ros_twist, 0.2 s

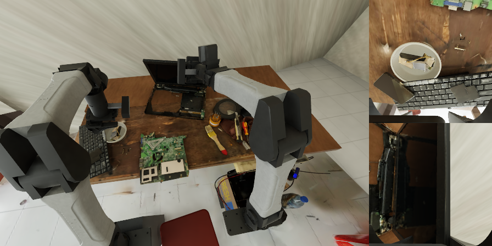R 614 -168 211, 89 16 -42, 44 -12 89, 56. L 407 318 135, -2 20 -98, -100 -8 0, 58. Camera 55 3 587, 56 -9 -82, -17 -99 -1

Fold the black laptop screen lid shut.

right_twist: {linear: {x: -0.099, y: 0.030, z: -0.055}, angular: {x: 0.01, y: -0.03, z: 0.02}}
right_gripper: {position: 0.056}
left_twist: {linear: {x: 0.000, y: 0.000, z: 0.000}, angular: {x: 0.00, y: 0.00, z: 0.00}}
left_gripper: {position: 0.058}
